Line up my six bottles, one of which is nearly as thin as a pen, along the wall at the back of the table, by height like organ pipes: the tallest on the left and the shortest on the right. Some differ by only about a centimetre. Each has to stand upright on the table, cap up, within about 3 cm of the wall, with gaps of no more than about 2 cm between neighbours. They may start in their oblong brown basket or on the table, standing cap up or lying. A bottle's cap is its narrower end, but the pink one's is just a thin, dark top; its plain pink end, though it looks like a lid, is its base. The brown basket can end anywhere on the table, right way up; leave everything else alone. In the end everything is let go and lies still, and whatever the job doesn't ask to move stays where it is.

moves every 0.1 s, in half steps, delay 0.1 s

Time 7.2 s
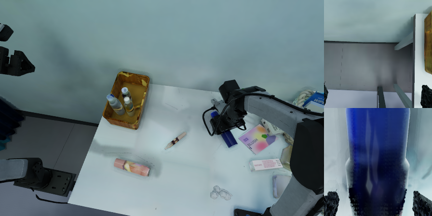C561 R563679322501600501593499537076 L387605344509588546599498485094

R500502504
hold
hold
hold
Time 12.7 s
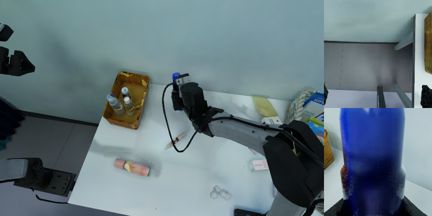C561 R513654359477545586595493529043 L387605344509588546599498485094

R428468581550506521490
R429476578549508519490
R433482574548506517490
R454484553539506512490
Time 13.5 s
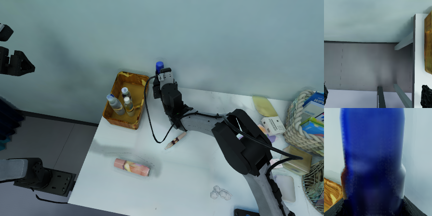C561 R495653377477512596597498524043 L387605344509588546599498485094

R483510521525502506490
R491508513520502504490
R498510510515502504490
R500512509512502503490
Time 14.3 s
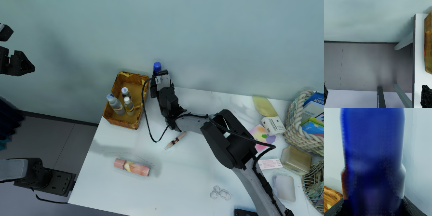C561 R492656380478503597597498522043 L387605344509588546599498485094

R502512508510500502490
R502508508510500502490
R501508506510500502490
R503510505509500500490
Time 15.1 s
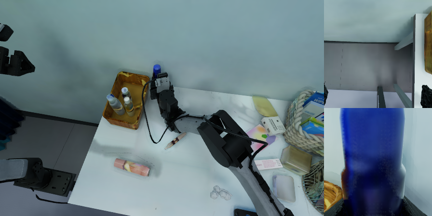C561 R492659381477501597597498523043 L387605344509588546599498485094

R501492502
R500494500
hold
hold
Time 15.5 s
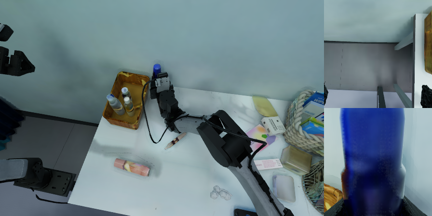C561 R492658381477498597597498523043 L387605344509588546599498485094

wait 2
R500502500499500498516
R500502500499500498516
R500502500499500498515
R500504500
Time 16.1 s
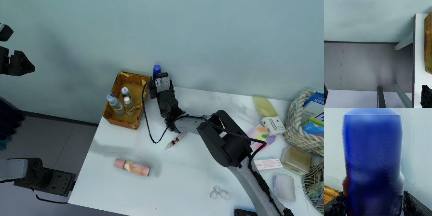C561 R492658381477497597597499523057 L387605344509588546599498485094

R500508500
R500508500
R499474498
R499440498495500498500
R501394497
R502344495
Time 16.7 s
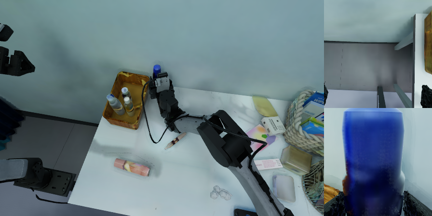C561 R492658381477499597597497523057 L387605344509588546599498485094

R504354494
R501370479500496504500
R497402466497494504500
R491438453493490499500
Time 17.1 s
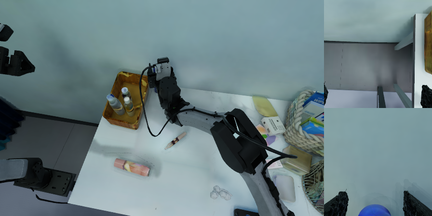C561 R492636381478495597597500522057 L387605344509588546599498485094

R485454441491486500500
R464470424489480496500
R446484413487476495500
R448490423487478495500
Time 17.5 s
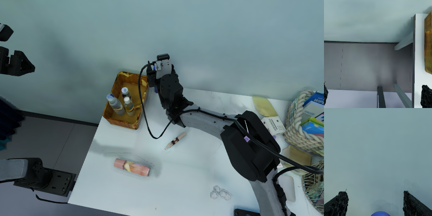C561 R490629374474497596597499526057 L387605344509588546599498485094

R445498422485480492490
R448506423484484490490
R445512417481484489494
R458510429484488490500
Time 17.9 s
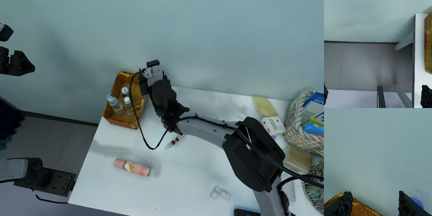C561 R481629364465502594594497535048 L387605344509588546599498485094

R459512431484490490500
R462516434483494488500
R459520427482494486500
R467512436486496489500
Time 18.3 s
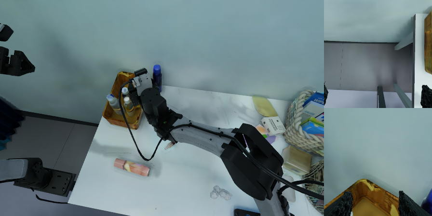C561 R472632355459509591591494542048 L387605344509588546599498485094

R466504437487498491500
R466500438487500491500
R463498436485500492500
R467488445488500494500
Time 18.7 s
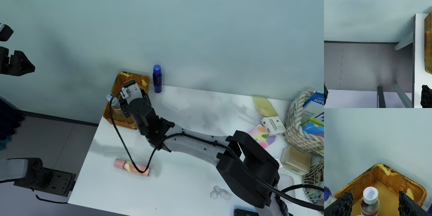C561 R464637345456517588588490546048 L387605344509588546599498485094

R470492450489502496500
R479498461488504494500
R483502468490504494500
R484508470490504494500
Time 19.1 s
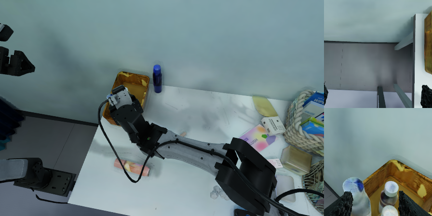C561 R457636338455521587587489548048 L387605344509588546599498485094

R487518473490502494500
R491524476489504492500
R492528479489504492500
R493528481489504492500
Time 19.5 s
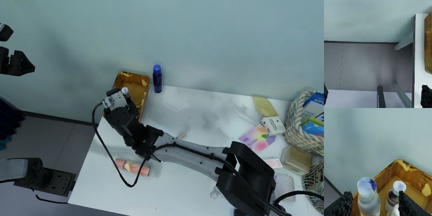C561 R454635335454523586587489549048 L387605344509588546599498485094

R491532482492502493500
R491536480491502491500
R492538484491502491500
R496536486491504491500
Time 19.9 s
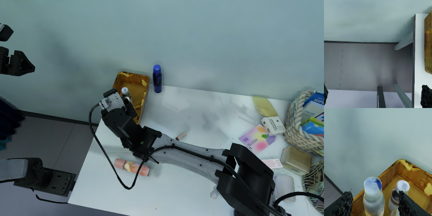C561 R453634333454524586586489549048 L387605344509588546599498485094

R500536491492504493500
R503534492492504493500
R501534493493504494500
R502534495493504494500
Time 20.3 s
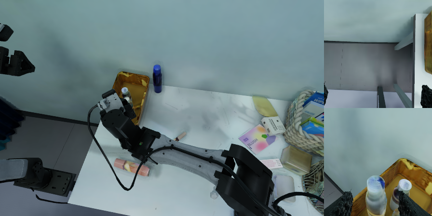C561 R452635332454525585586489549048 L387605344509588546599498485094

R501530493493502494500
R502520495496502495500
R501506497
hold
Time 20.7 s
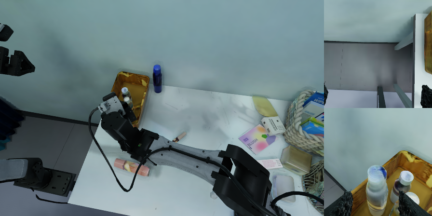C561 R453639331456529585586488549048 L387605344509588546599498485094

hold
hold
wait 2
R491510524
R486520546
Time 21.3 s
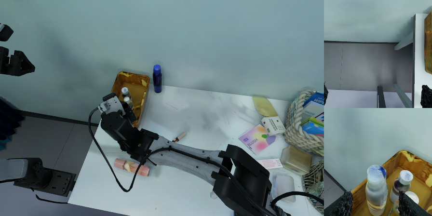C561 R452639331456528585587488548048 L387605344509588546599498485094

R488522545
R491528546
R494522547
R489516547
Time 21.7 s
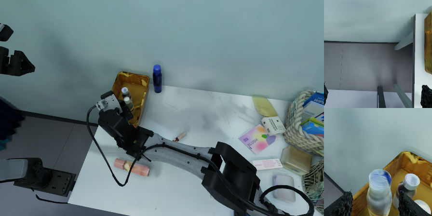C561 R449642336457528586588488547048 L387605344509588546599498485094

R491516542498494496500
R492520535497494495500
R496518524499494494500
R499516521499494494500
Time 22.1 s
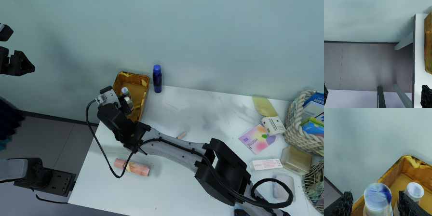C561 R447643341458527586588490546048 L387605344509588546599498485094

R499516521499494494500
R496514524498494496500
R497514526498494496500
R498516528500496496500
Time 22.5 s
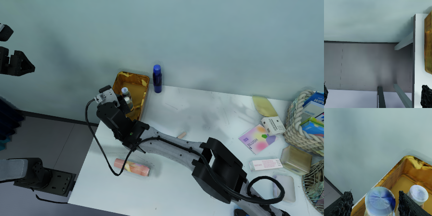C561 R446644343457527586588489547048 L387605344509588546599498485094

R500516522500496496500
R501514517500496496500
R506512513499494494500
R506506513498494496500
